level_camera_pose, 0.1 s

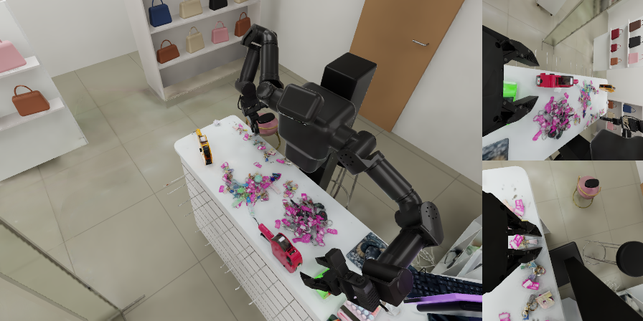R 92 1154 1237, 16 98 7, 40 0 -92, 28. L 259 1040 378, -44 71 55, 78 0 62, 79. Camera 1177, 0 75 66, 100 0 0
R523788559516598507540500408028 L565760344456571555578500562079

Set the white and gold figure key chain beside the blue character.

R522782559516598508540501408029 L565760344456571555578500563080
